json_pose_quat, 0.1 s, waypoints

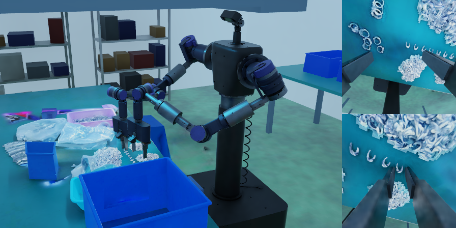R 570 -94 19, 0 0 -100, 46 -89 0, 19. L 543 125 83, 0 0 -100, 33 -94 0, 90. Camera 938 1677 871, -32 -88 -34, -94 34 0
{"right": {"position": [0.570, -0.094, 0.019], "rotation": [0.001, 0.971, 0.239, -0.002], "gripper": 0.019}, "left": {"position": [0.543, 0.125, 0.083], "rotation": [0.002, 0.986, 0.166, 0.000], "gripper": 0.090}}

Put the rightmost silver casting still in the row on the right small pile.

{"right": {"position": [0.571, -0.094, 0.018], "rotation": [0.002, 0.972, 0.236, -0.003], "gripper": 0.018}, "left": {"position": [0.542, 0.124, 0.082], "rotation": [0.003, 0.986, 0.166, 0.002], "gripper": 0.089}}
